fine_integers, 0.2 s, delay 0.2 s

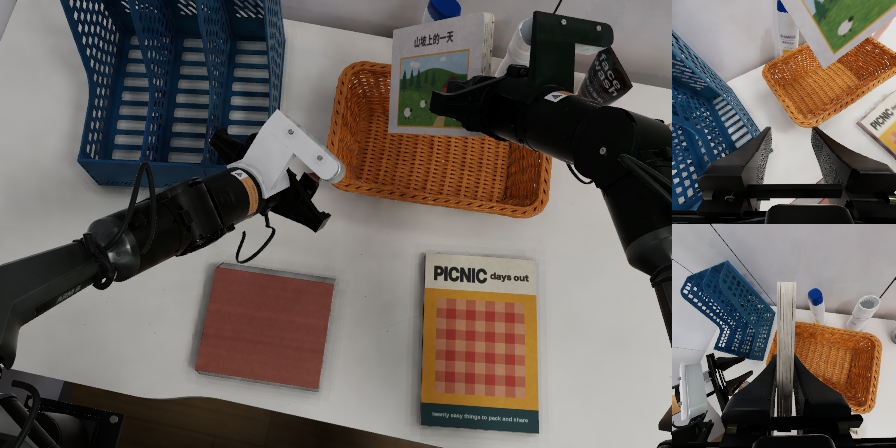R 444 -80 277, 50 54 -68, 34 -84 -42, 14. L 378 91 152, 63 -32 -71, -49 -87 -4, 48. Camera 64 -18 937, 30 6 -95, 20 -98 0
44386,-8012,27682,-24637,-2682,-8195,1405,37801,9149,15209,26750,-7177,11105,4849

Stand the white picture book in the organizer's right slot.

39668,-9792,25378,-24737,-8132,-14015,0,32129,8529,15368,20694,-15062,13525,5924
